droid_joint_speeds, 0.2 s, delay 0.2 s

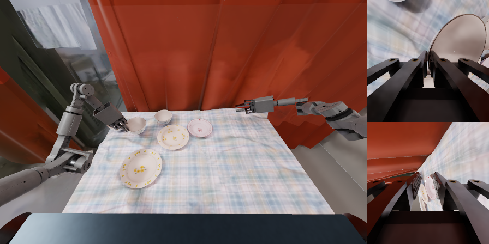R joints -45 62 166 2 31 85 -33, 733 -374 155, 33 84 -44, -16 -40 -90, 26. L joints 41 88 -98 -81 -32 113 -55, 575 364 120, 15 -27 -95, 47 -83 31, 5. Torso joints 56. Base. Camera 59 2 696, 71 1 -71, 0 -100 -1

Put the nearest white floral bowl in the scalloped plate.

[0.00, 0.00, 0.00, 0.00, 0.00, 0.00, 0.00, 0.66, 0.25, -0.38, 0.72, -0.60, -0.85, -0.18, 0.33, 1.00, 0.000, 0.000, 0.000, 0.00]
